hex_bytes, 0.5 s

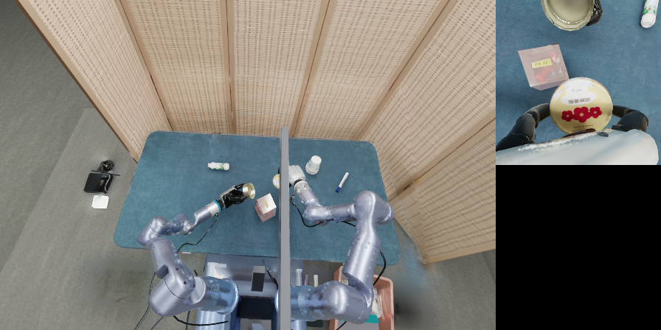R 174 1012 492, -39 92 0, -16 -7 98, 74, tips -1 85 131, -10 146 143, -21 78 98, -34 85 78, -49 82 68. L 13 1034 450, 86 -50 -5, 31 46 83, 73, tips -11 79 134, 0 142 143, 12 80 93, 28 85 80, 45 83 72. Camera 1208, 1 87 50, 100 -2 0

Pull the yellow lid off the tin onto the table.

58D83493088A5647E4793800800800800800800800800800800800800800800800800800800800800800747800800800800800800800800800800800800800800800
